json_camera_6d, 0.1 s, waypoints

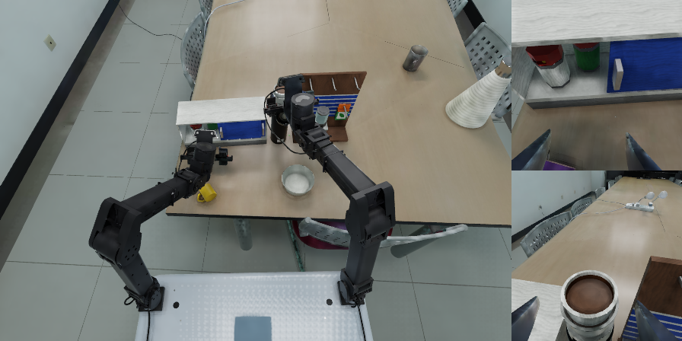R 95 -251 885, -19 -72 66, 98 -18 9, 80. L -163 -77 971, -1 -49 87, 100 4 3, 63. Camera 921, -2 -50 -87
{"right": {"position": [0.095, -0.251, 0.885], "rotation": [-0.056, -0.668, -0.742, 0.980, -0.180, 0.088], "gripper": 0.080}, "left": {"position": [-0.163, -0.077, 0.971], "rotation": [0.052, -0.870, -0.490, 0.999, 0.042, 0.032], "gripper": 0.063}}

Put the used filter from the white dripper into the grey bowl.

{"right": {"position": [0.091, -0.269, 0.906], "rotation": [-0.062, -0.669, -0.741, 0.980, -0.180, 0.081], "gripper": 0.078}, "left": {"position": [-0.210, -0.012, 0.943], "rotation": [0.209, -0.976, 0.060, 0.978, 0.207, -0.025], "gripper": 0.064}}
